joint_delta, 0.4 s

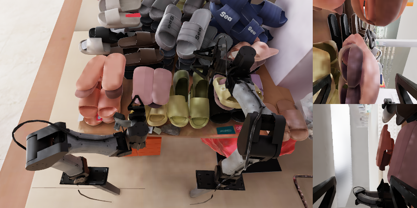R joints -4 94 70 27 -78 94, 404 -170 343, 27 96 1, -2 1 -100, 79. L joints -69 87 36 40 -74 -101, 268 66 205, 99 10 -6, 5 2 100, 96. Camera -134 -35 881, 52 3 -86, 3 -100 -1

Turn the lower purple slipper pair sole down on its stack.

R500500500500500500501 L527523482529537529501
